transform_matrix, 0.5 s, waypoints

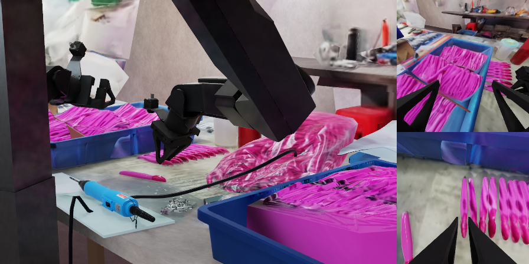R 464 55 18, 14 46 -88, 96 -29 0, 19. L 442 225 148, 93 -1 -36, -1 -100 0, 99. Camera -638 -529 342, 89 40 -21, 41 -91 0
right matrix: 0.255 0.957 0.138 0.464 0.841 -0.290 0.457 0.055 0.477 0.000 -0.879 0.018; gripper: 0.019
left matrix: 0.365 -0.014 0.931 0.442 -0.004 -1.000 -0.014 0.225 0.931 0.002 -0.365 0.148; gripper: 0.099

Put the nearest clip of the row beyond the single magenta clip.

right matrix: 0.253 0.957 0.140 0.464 0.842 -0.289 0.455 0.055 0.476 0.002 -0.879 0.018; gripper: 0.000
